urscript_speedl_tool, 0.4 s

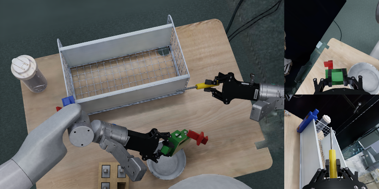R 192 942 336, -97 14 19, 3 -72 70, 15. L 67 964 160, 87 49 -12, -42 56 -71, 22. Camera 1217, 0 95 31, 100 0 0

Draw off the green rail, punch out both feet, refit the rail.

speedl(in_tool([-0.047, 0.014, -0.041, 0.41, -0.08, -0.42]), a=5) # right
rq_move(255) # right
speedl(in_tool([0.000, 0.000, 0.000, 0.00, 0.00, 0.00]), a=5) # left
rq_move(255) # left
